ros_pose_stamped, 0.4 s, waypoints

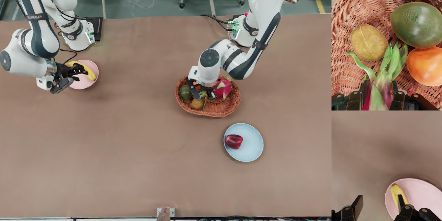R 331 -414 154, -33 37 -87, 29 -84 -46, 59. L 405 236 77, -6 16 -99, -91 -41 -1, 40. Camera 862 33 1045, -35 -2 -94, 1 100 -2
right_pose: {position: {x: 0.3314, y: -0.4139, z: 0.1542}, orientation: {x: -0.949, y: -0.182, z: 0.131, w: 0.220}}
right_gripper: {position: 0.0588}
left_pose: {position: {x: 0.4049, y: 0.2362, z: 0.0772}, orientation: {x: -0.838, y: 0.539, z: 0.069, w: 0.050}}
left_gripper: {position: 0.0401}

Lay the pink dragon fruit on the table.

right_pose: {position: {x: 0.3314, y: -0.4138, z: 0.1541}, orientation: {x: -0.949, y: -0.182, z: 0.131, w: 0.220}}
right_gripper: {position: 0.0582}
left_pose: {position: {x: 0.4756, y: 0.2034, z: 0.1636}, orientation: {x: -0.783, y: 0.616, z: 0.068, w: 0.053}}
left_gripper: {position: 0.0000}
